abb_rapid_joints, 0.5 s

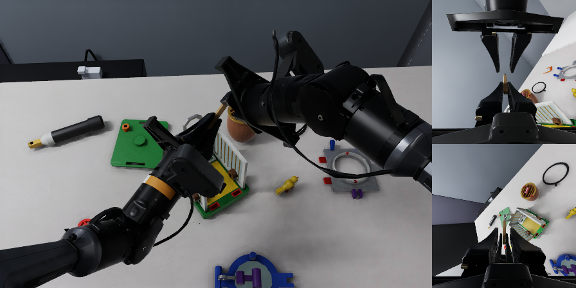R joints 39 92 -82 3 37 68, 385 -40 279, 62 41 -67, -34 -63 -70, 24. L joints -50 102 -44 -5 -58 48, 374 0 246, 81 -58 12, -34 -62 -70, 7. Camera -8 16 719, 59 -4 -81, -6 -100 0
T_ROB_R: MoveAbsJ [38.8,92.4,-82.3,2.5,37.1,67.7], vmax, fine, tool0;
T_ROB_R: g_MoveTo 24.0;
T_ROB_L: MoveAbsJ [-49.6,101.5,-44.0,-4.8,-57.7,47.6], vmax, fine, tool0;
T_ROB_L: g_MoveTo 7.3;

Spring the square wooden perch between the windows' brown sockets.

T_ROB_R: MoveAbsJ [38.3,95.6,-82.5,4.2,34.3,66.5], vmax, fine, tool0;
T_ROB_L: MoveAbsJ [-49.6,101.5,-43.9,-4.8,-57.7,47.6], vmax, fine, tool0;
T_ROB_L: g_MoveTo 0.0;
